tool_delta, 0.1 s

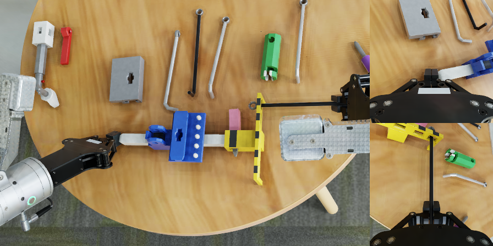R 3 683 236, -46 76 46, 7 -49 87, 5. L -323 700 219, 42 73 54, 90 -28 -33, 0. Camera 715, -28 91 31, 96 29 0

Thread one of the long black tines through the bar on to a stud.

R504503506501503497495 L500500500500500500500
